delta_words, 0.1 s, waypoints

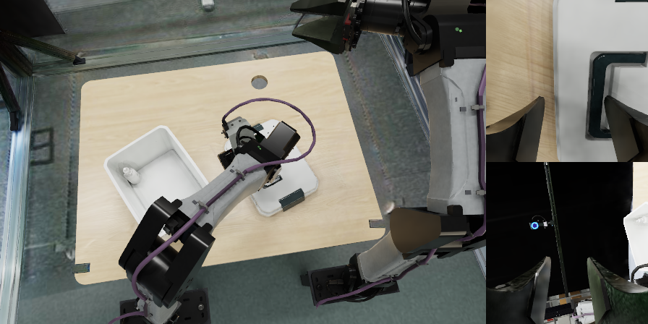R 91 380 379, -90 21 39, 18 98 -11, 42. L 12 781 261, -25 86 44, 87 0 50, 67. Camera 826, 0 94 34, 100 0 0

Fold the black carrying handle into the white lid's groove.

R down 1 tipaway 0 open 1 L right 2 up 10 away 2 tipaway 1 tipright 1 open 1
